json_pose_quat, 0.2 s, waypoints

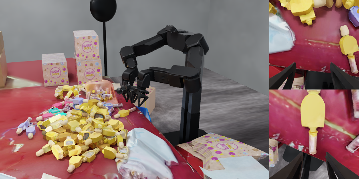R 430 115 78, -2 7 -100, 46 -88 -7, 42. L 442 276 128, 31 4 -95, 14 -99 0, 65. Camera 995 1745 787, -32 -88 -34, -94 35 0
{"right": {"position": [0.430, 0.115, 0.078], "rotation": [0.034, -0.971, -0.237, 0.000], "gripper": 0.042}, "left": {"position": [0.442, 0.276, 0.128], "rotation": [0.011, -0.985, -0.071, -0.158], "gripper": 0.065}}

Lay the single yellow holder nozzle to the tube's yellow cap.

{"right": {"position": [0.441, 0.094, 0.108], "rotation": [0.037, -0.971, -0.236, -0.005], "gripper": 0.045}, "left": {"gripper": 0.066}}
